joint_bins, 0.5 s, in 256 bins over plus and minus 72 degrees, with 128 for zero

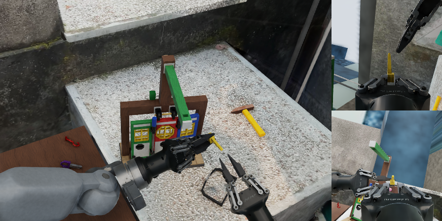R joints -156 -6 83 126 41 34 38, 495 -214 231, 87 40 27, 34 -91 24, 20. L joints 152 65 -83 -89 -13 -15 -45, 560 -190 233, 33 -91 24, -14 -30 -94, 15. Camera 2 3 869, 71 -10 -69, -7 -100 7

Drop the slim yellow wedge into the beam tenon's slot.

128 128 128 128 128 128 128 50 133 126 129 136 151 126 107 0
